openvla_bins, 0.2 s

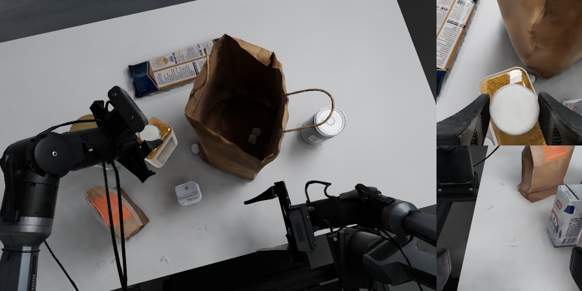R 82 172 656, -91 25 32, -21 -96 16, 98. L -134 -21 589, 43 -17 88, 60 79 -14, 40. Camera 791, 2 -17 -99

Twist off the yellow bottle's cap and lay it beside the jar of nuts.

128 128 128 128 128 128 252 136 138 110 128 127 118 73
